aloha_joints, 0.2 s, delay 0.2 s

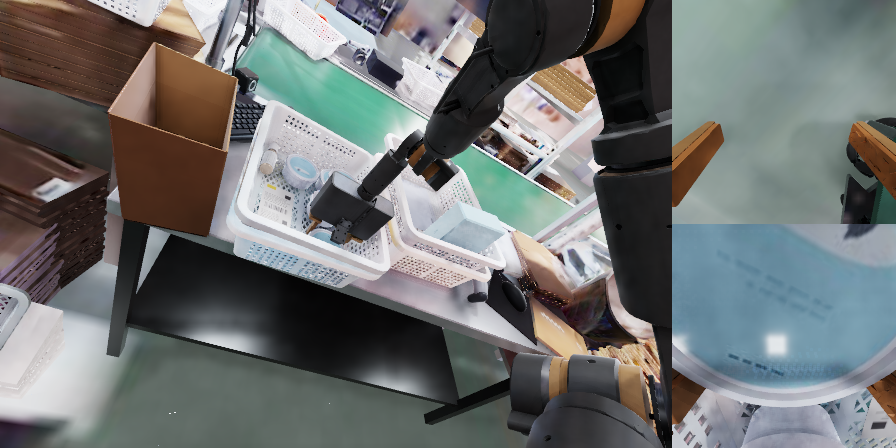R joints 72 97 44 105 67 49 146, 551 -518 58, 7 1 -100, 69 73 6, 68. L joints -83 -90 106 -103 18 47 -21, 269 410 -401, 21 -1 -98, 0 -100 1, 72. Base. Head -49 54. Camera 330 -29 509, 33 -73 -60, -58 -66 48
[-1.456, -1.577, 1.845, -1.805, 0.318, 0.818, -0.362, 1.00, 1.252, 1.699, 0.760, 1.830, 1.164, 0.856, 2.546, 0.94, 0.000, 0.000, 0.000, -0.850, 0.950]

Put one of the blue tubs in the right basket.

[-1.456, -1.577, 1.845, -1.805, 0.318, 0.818, -0.362, 1.00, 1.252, 1.699, 0.760, 1.823, 1.160, 0.857, 2.526, 1.00, 0.000, 0.000, 0.000, -0.848, 0.949]
